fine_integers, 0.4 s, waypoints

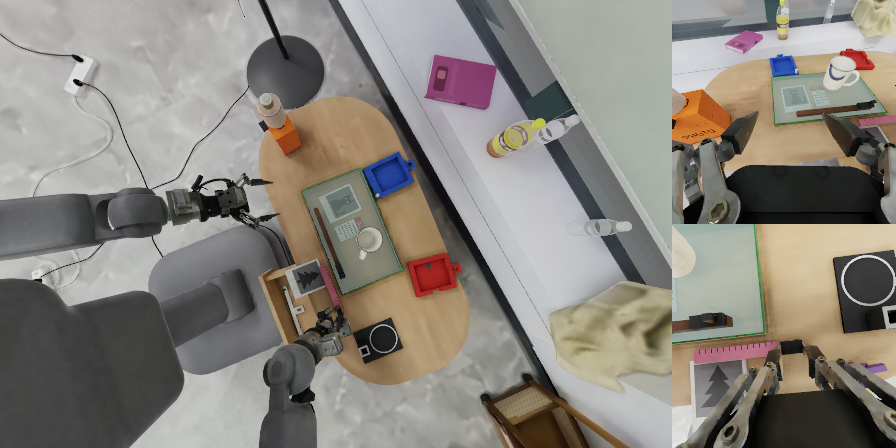R 332 -172 43, 38 -1 -92, 0 -100 1, 30. L 297 222 193, 81 -10 -58, -13 -99 -2, 88. Camera 411 54 841, 2 6 -100, 93 -37 0
33174,-17239,4293,30727,55,6068,2981,29654,22195,19348,27494,-1966,14148,8820

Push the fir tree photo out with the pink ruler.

32084,-1769,5334,31008,5192,6407,16,29654,22195,19348,27494,-1966,14148,8820
